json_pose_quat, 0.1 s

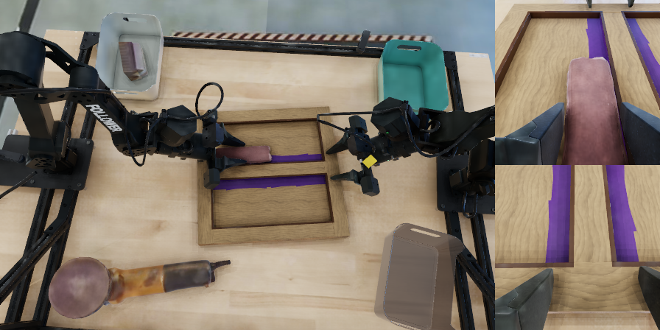R 29 -165 35, -9 71 -70, 99 12 0, 57. L 43 51 39, 10 -88 -46, -99 -12 0, 38. Camera -276 25 795, 36 1 -93, 6 -100 1
{"right": {"position": [0.029, -0.165, 0.035], "rotation": [0.291, -0.612, -0.689, -0.256], "gripper": 0.057}, "left": {"position": [0.043, 0.051, 0.039], "rotation": [0.346, 0.640, -0.566, 0.388], "gripper": 0.038}}

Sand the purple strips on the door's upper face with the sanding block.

{"right": {"gripper": 0.056}, "left": {"position": [0.044, 0.043, 0.039], "rotation": [0.341, 0.641, -0.569, 0.387], "gripper": 0.000}}
